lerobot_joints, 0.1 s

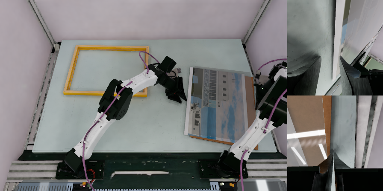R joints -35 121 86 -52 -2 -27, 302 -532 14, 9 -1 -100, -14 -99 0, 0. L joints -42 150 125 -35 39 -44, 343 -165 22, -13 -73 -67, -9 -67 74, 31. Camera -175 19 946, 50 1 -86, 0 -100 -1
{"right_j1.pos": -35.2, "right_j2.pos": 120.8, "right_j3.pos": 86.5, "right_j4.pos": -51.7, "right_j5.pos": -2.4, "right_j6.pos": -27.2, "right_grip.pos": 0, "left_j1.pos": -42.0, "left_j2.pos": 149.9, "left_j3.pos": 124.8, "left_j4.pos": -34.9, "left_j5.pos": 39.3, "left_j6.pos": -44.1, "left_grip.pos": 36}

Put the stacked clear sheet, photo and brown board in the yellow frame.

{"right_j1.pos": -31.6, "right_j2.pos": 120.1, "right_j3.pos": 84.5, "right_j4.pos": -52.2, "right_j5.pos": -1.4, "right_j6.pos": -20.5, "right_grip.pos": 0, "left_j1.pos": -40.2, "left_j2.pos": 156.1, "left_j3.pos": 132.9, "left_j4.pos": -35.7, "left_j5.pos": 44.8, "left_j6.pos": -42.3, "left_grip.pos": 37}
